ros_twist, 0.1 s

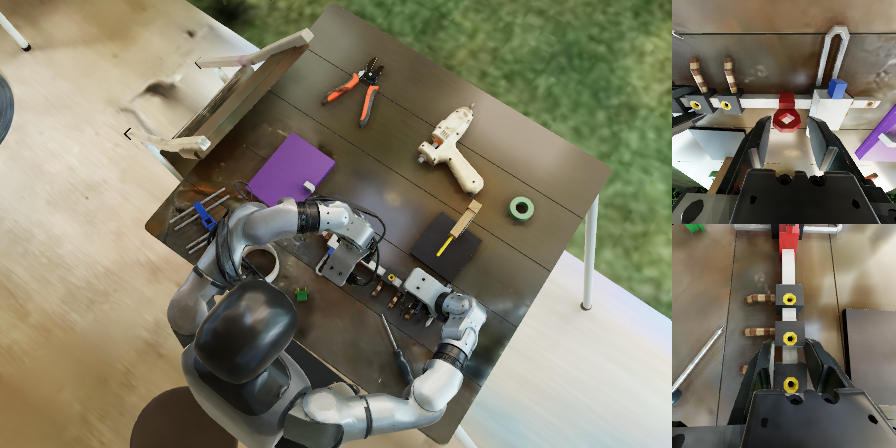R 318 -131 17, -2 65 -76, 100 4 0, 30. L 313 6 59, 8 1 -100, -4 100 1, 41. Camera 51 -151 1237, 23 19 -96, 61 -79 -1

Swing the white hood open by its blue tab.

right_twist: {linear: {x: 0.000, y: 0.000, z: 0.000}, angular: {x: 0.00, y: 0.00, z: 0.00}}
right_gripper: {position: 0.000}
left_twist: {linear: {x: 0.001, y: -0.014, z: 0.029}, angular: {x: -0.07, y: -0.05, z: 0.01}}
left_gripper: {position: 0.041}
